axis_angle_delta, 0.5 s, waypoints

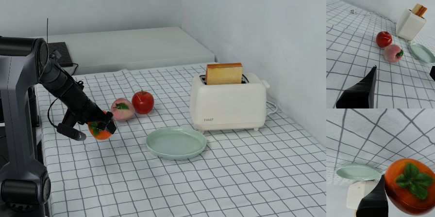R 207 25 92, 51 39 -77, -60 80 2, 76. L 168 276 118, 90 -11 -41, 3 -94 34, 100. Camera 57 -1194 679, 24 88 -40, 96 -26 0

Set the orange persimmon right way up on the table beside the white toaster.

right position: 6.0 -3.3 -0.2; rotation: 0.41 0.28 -0.87 40.1; gripper: 6.9
left position: 0.0 0.0 0.0
